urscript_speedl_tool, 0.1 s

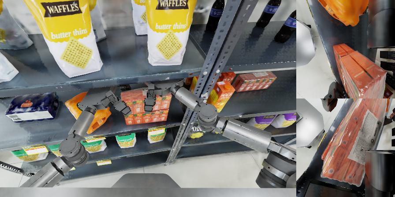R 9 520 446, -14 99 -7, -12 -9 -99, 155, tips -103 0 163, -206 -166 125, -186 -192 124, -51 -79 41, -35 -101 41. L -112 535 420, 49 87 -1, -44 26 86, 125, tips -106 24 157, -172 157 139, -150 180 139, -46 83 41, -29 104 41. Base. Head 0 50. Camera 706, 1 76 65, 100 -1 0

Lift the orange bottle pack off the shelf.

speedl(in_tool([-0.011, 0.029, -0.008, 0.27, -0.12, -0.08]), a=5) # right
rq_move(3) # right
set_thumb([0.002, 0.012, 0.001]) # right
set_index([-0.019, -0.014, -0.019]) # right
set_middle([-0.019, -0.016, -0.019]) # right
set_ring([0.000, 0.000, 0.000]) # right
set_little([0.000, 0.000, 0.000]) # right
speedl(in_tool([0.055, 0.016, -0.032, 0.00, 0.00, 0.00]), a=5) # left
rq_move(66) # left
set_thumb([0.000, 0.000, 0.000]) # left
set_index([0.000, 0.000, 0.000]) # left
set_middle([0.000, 0.000, 0.000]) # left
set_ring([0.000, 0.000, 0.000]) # left
set_little([0.000, 0.000, 0.000]) # left
set_base([0.000, 0.000, 0.00])
set_head([0.00, 0.00])
